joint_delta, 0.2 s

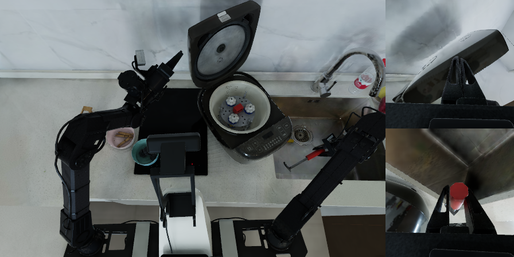R joints -54 125 -87 57 35 -2, 257 -549 269, 11 38 -92, -82 -48 -30, 20. L joints -36 115 -84 -59 -11 -49, 502 -8 575, 70 -67 24, -52 -24 82, 0. Camera 20 -43 1116, 39 0 -92, -3 -100 -1

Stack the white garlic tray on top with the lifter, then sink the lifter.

R506568480481515519480
